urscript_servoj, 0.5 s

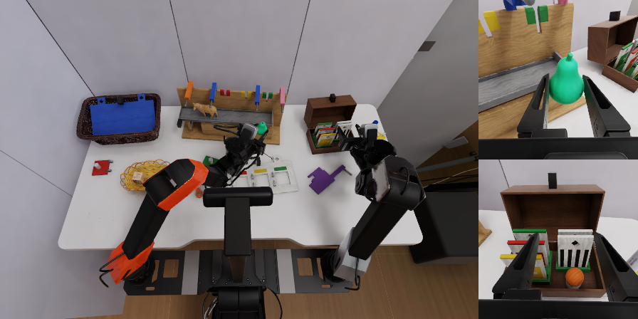R joints -18 109 -26 -77 25 -1, 435 -397 123, 98 12 -14, 12 -99 -2, 63. L joints -51 128 -69 -58 17 1, 422 -84 137, 84 -54 -8, -54 -84 0, 38. Camera -113 -1 855, 50 -1 -87, -1 -100 0
servoj([-0.3160, 1.9100, -0.4579, -1.3378, 0.4334, -0.0203]) # right
rq_move(84) # right
servoj([-0.8878, 2.2390, -1.2011, -1.0194, 0.2988, 0.0132]) # left
rq_move(153) # left

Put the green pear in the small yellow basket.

rq_move(87) # right
servoj([-0.8905, 2.2334, -1.1942, -1.0324, 0.3002, 0.0152]) # left
rq_move(178) # left
